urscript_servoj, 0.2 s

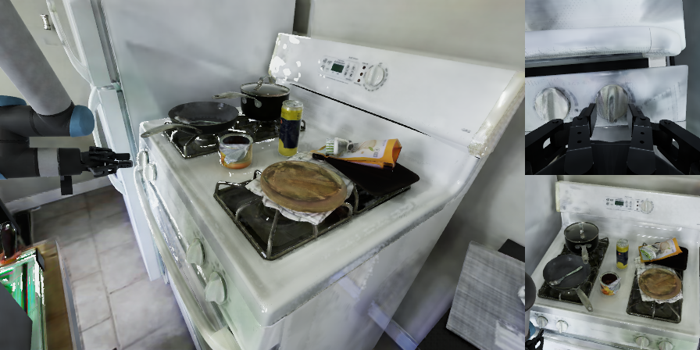R joints -116 -41 110 -40 -209 31, 300 432 -51, 97 0 -23, 2 100 8, 36. Camera 256 -346 350, 49 68 -54, 83 -55 5
servoj([-2.0207, -0.7219, 1.9131, -0.6898, -3.6408, 0.5346])
rq_move(148)

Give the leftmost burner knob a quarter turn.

servoj([-2.0254, -0.7231, 1.9116, -0.6925, -3.6446, 0.5301])
rq_move(165)
